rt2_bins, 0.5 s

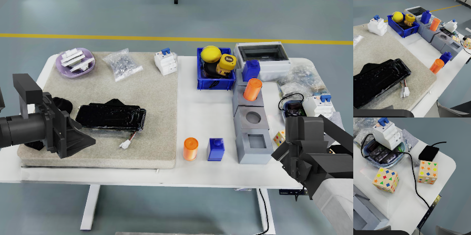R 327 -312 122, 44 -55 -71, -77 -64 2, 74. L 350 234 218, 56 -68 -48, -66 -71 24, 74. Camera 89 -2 687, 57 2 -82, 5 -100 0

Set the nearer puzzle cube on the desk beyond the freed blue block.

0 138 86 117 128 130 107 0 128 128 128 128 128 128 0
